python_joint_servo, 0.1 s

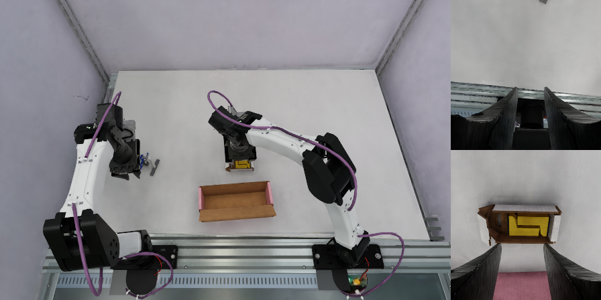R joints 48 120 98 -54 14 42, 306 7 58, 33 0 -94, 6 -100 2, 47. L joints 6 74 66 -70 -1 0, 214 332 147, 21 3 -98, 12 -99 -1, 29. Camera -167 21 946, 50 4 -87, 0 -100 -4
right.servo_j([0.839, 2.102, 1.716, -0.945, 0.244, 0.738])
right.gripper.move(0.047)
left.servo_j([0.106, 1.283, 1.154, -1.219, -0.019, -0.006])
left.gripper.move(0.029)

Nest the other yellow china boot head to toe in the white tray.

right.servo_j([0.841, 2.070, 1.723, -0.965, 0.247, 0.738])
right.gripper.move(0.046)
left.gripper.move(0.030)
